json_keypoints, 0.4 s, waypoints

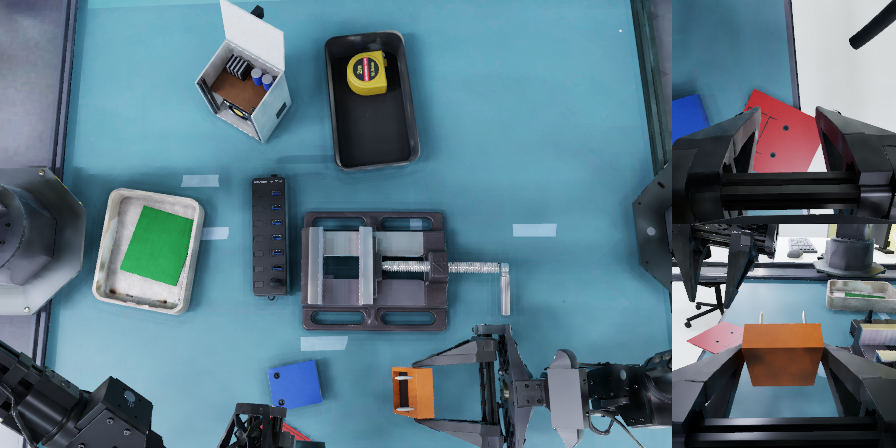R -196 -80 101, -1 100 -1, 100 1 1, 54. L -293 76 93, -16 -45 -88, -99 9 13, 40. Camera -152 4 806, 22 3 -98, 0 -100 -3
{"right": {"points": [-194.7, -200.0, 102.1, -232.9, -80.5, 100.3, -159.2, -79.6, 101.3]}, "left": {"points": [-274.4, 129.8, 198.3, -322.8, 78.5, 96.7, -263.4, 73.1, 88.9]}}

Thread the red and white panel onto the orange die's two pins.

{"right": {"points": [-194.7, -200.0, 102.1, -226.2, -80.4, 100.4, -165.9, -79.7, 101.2]}, "left": {"points": [-347.0, 168.9, 181.5, -344.4, 109.0, 73.4, -295.7, 89.5, 101.8]}}
